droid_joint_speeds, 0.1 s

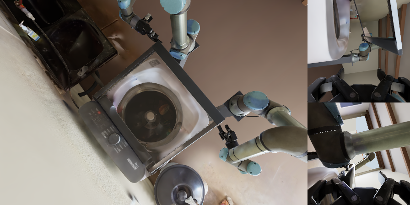R joints 24 -78 117 -35 -75 -76, 236 -335 849, -17 98 8, 26 -3 97, 88. L joints 115 -58 126 -65 -142 -80, 213 319 666, -21 -98 5, -11 7 99, 88. Camera 607 87 1806, -11 -14 -98, -79 61 0

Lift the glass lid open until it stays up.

[0.02, -0.02, -0.06, 0.11, 0.03, 0.05, 0.00, 0.00, 0.00, 0.00, 0.00, 0.00, 0.00, 0.00]
